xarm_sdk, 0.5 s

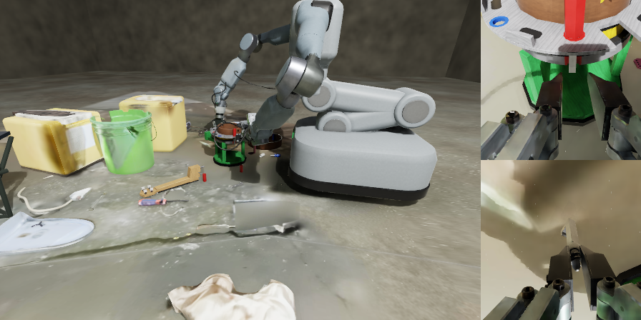R 538 -252 77, 4 25 -97, -100 9 -1, 10. L 325 58 176, 51 -74 -43, -83 -56 -3, 20. Camera 43 1275 603, 20 -89 -40, -98 -22 0
right.set_servo_cartesian([537.8, -252.2, 77.1, -179.2, 14.8, -94.9])
right.set_gripper_position(83)
left.set_servo_cartesian([325.2, 58.2, 175.8, -176.1, -64.2, -59.7])
left.set_gripper_position(170)

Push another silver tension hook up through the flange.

right.set_servo_cartesian([532.3, -245.6, 66.1, -179.4, 16.4, -119.8])
right.set_gripper_position(0)
left.set_servo_cartesian([325.2, 58.0, 175.7, -176.1, -64.2, -59.8])
left.set_gripper_position(183)
